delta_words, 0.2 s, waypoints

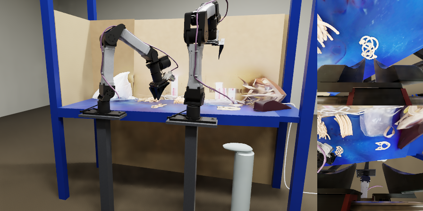R 283 -25 1260, 13 89 43, 95 0 -30, 87. L -8 209 1310, 25 95 19, 60 0 -80, 28. Camera 268, 0 19 98, 100 0 0

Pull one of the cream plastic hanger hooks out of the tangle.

R right 0 L down 3 tipnear 1 cw 4 close 6
